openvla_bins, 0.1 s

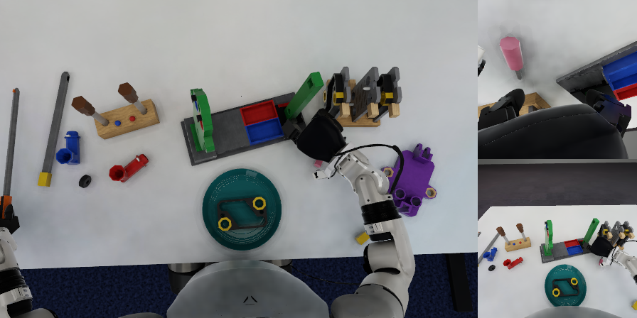R 169 -69 700, 11 -35 93, -94 -33 -2, 83, tips -18 32 125, -20 126 123, -48 41 56. L -488 108 621, 3 -44 90, -100 5 6, 18, tips 7 64 122, 9 90 129, 47 35 55. Camera 692, 1 -20 -98

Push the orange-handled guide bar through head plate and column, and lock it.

128 131 127 127 126 122 239 128 128 128 128 128 128 128 128 128 128 128 128 128 128 128 0 128 128 128 128 128 128 128 128 128
